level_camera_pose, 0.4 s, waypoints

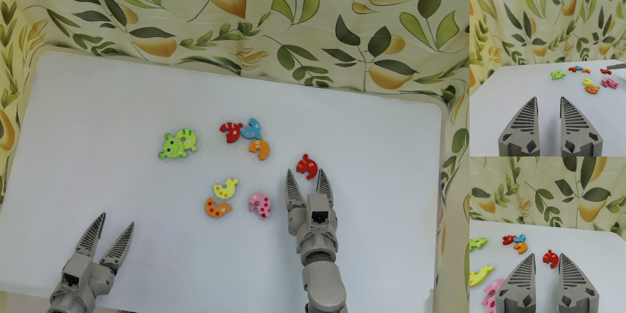R 160 1190 289, -1 54 84, 100 0 1, 63. L -263 1173 175, 27 49 83, 95 0 -30, 59. Camera 1247, 0 96 27, 100 0 0
R540798322499554584600500501063 L434793294527549583595500470059

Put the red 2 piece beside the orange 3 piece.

R543798324500554584600500500064 L434793294526549583595500470061
